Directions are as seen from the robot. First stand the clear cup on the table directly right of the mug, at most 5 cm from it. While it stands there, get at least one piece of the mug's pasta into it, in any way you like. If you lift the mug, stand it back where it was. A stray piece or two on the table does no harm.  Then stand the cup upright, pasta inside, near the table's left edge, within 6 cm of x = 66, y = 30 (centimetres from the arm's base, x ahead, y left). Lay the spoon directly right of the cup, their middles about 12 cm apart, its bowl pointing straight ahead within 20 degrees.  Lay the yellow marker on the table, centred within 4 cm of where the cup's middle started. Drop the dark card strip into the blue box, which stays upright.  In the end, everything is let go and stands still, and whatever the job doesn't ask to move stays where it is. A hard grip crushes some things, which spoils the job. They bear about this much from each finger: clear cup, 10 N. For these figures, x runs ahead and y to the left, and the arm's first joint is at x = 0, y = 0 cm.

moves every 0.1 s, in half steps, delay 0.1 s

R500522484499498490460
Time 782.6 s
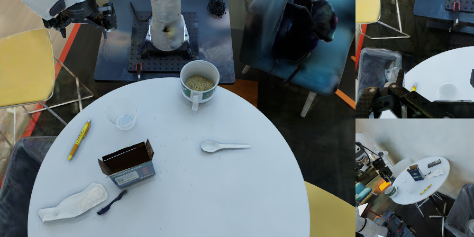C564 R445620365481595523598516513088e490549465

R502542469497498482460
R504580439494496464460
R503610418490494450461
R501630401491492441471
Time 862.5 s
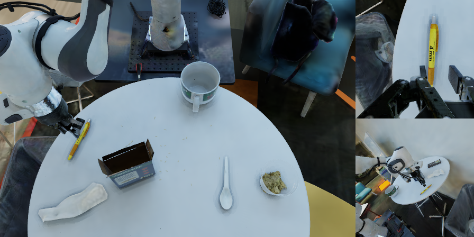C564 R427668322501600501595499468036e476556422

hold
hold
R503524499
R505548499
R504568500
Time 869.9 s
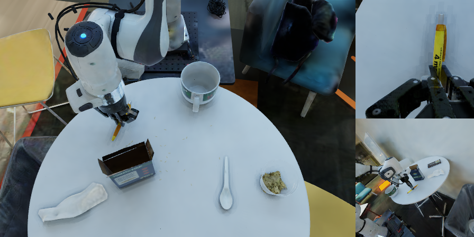C564 R459677335500600501595501468011e487551433

R509528517
R507522511
R507516509
R507510509
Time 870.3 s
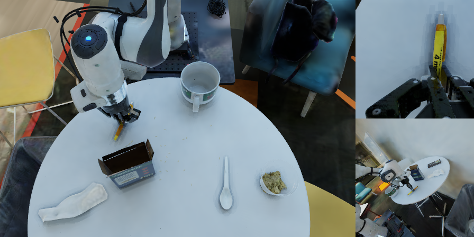C564 R459681336500600501595500468011e486551432

R507506509498500499523
R507506509498500499523
R507504509498500499523
R507504509498500499513
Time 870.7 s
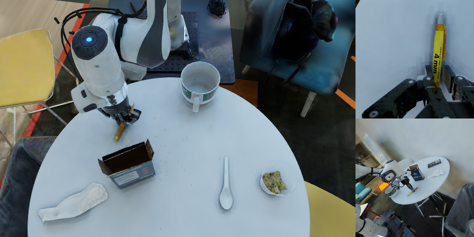C564 R459682336500600501595500468025e486551432

R505502508
R503498507
R501496505
R501496505
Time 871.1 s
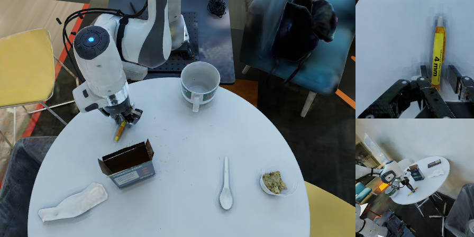C564 R460682337500600500595500468034e486551432

R501496505
R501496503
hold
hold
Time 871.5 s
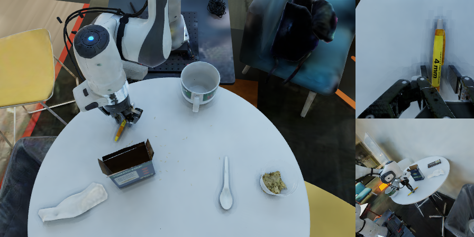C564 R460682337500600500595500467034e486551433

hold
hold
hold
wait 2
R500474500
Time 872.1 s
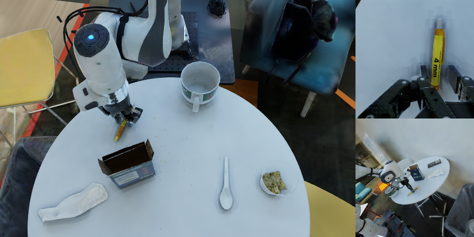C564 R460682337500600500595500468034e487551433

R500446500
R499404502
R501370503
R501368503
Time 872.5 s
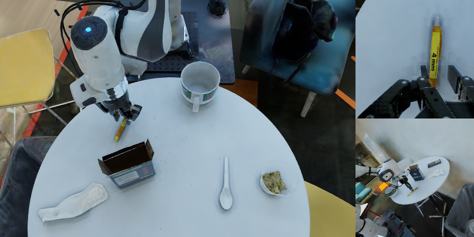C564 R460675337500600499595500468034e488550437

R500382504
R501414505
R500442504
R499466502
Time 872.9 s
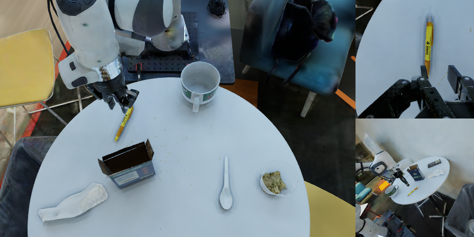C564 R460658337500600498595500468034e492548446

R498478499
R497486498
R497490498
R498492499
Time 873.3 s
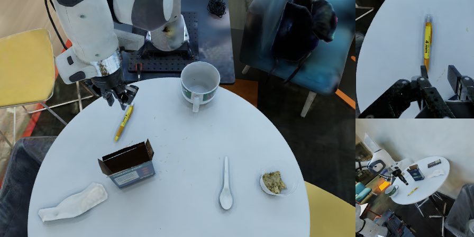C564 R460655337500600498595500468034e493548448

R498494499
R498494499
R497496498
R498498496
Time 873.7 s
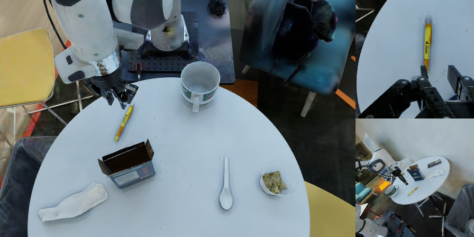C564 R460654338500600499595500468034e493548448

R498502496
R499504495
R499506495
R499506497
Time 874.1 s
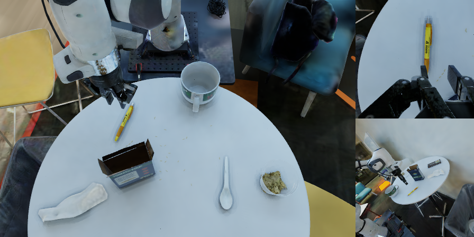C564 R460654338500600500595500468034e493548447

R499504497
hold
hold
hold
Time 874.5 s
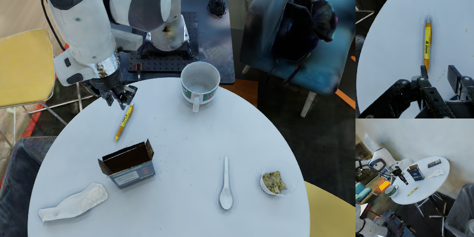C564 R460655337501600500595500468034e492548446

hold
hold
hold
hold
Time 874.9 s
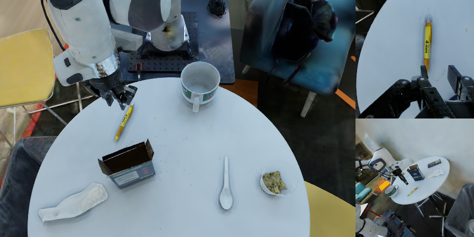C564 R460654337501600500595500468034e492548446

hold
hold
hold
hold
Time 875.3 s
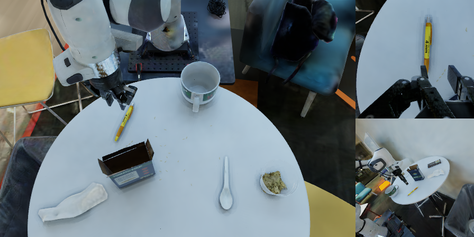C564 R460654337501600500595500468033e492548446

hold
hold
hold
hold
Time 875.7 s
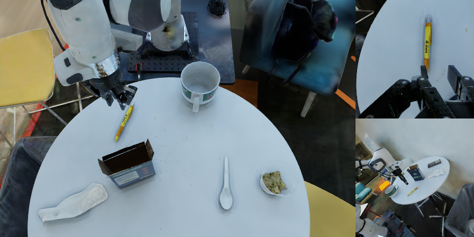C564 R460654337501600500595500468033e492548446

done
